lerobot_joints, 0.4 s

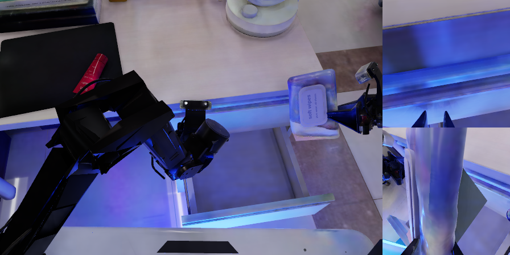R joints -25 106 58 -41 -59 -62, 328 -290 54, 32 77 -55, 70 -58 -41, 23. L joints -51 138 59 32 -42 -31, 374 17 -80, 82 2 -56, 0 -100 -4, 13. Camera -35 18 616, 50 1 -87, 1 -100 0
{"right_j1.pos": -25.0, "right_j2.pos": 106.5, "right_j3.pos": 57.9, "right_j4.pos": -41.2, "right_j5.pos": -58.6, "right_j6.pos": -61.9, "right_grip.pos": 26, "left_j1.pos": -51.4, "left_j2.pos": 137.6, "left_j3.pos": 59.3, "left_j4.pos": 32.4, "left_j5.pos": -41.7, "left_j6.pos": -30.8, "left_grip.pos": 14}

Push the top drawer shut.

{"right_j1.pos": -25.0, "right_j2.pos": 106.5, "right_j3.pos": 57.9, "right_j4.pos": -41.2, "right_j5.pos": -58.6, "right_j6.pos": -61.9, "right_grip.pos": 0, "left_j1.pos": -49.3, "left_j2.pos": 138.5, "left_j3.pos": 60.3, "left_j4.pos": 37.2, "left_j5.pos": -42.0, "left_j6.pos": -28.1, "left_grip.pos": 13}
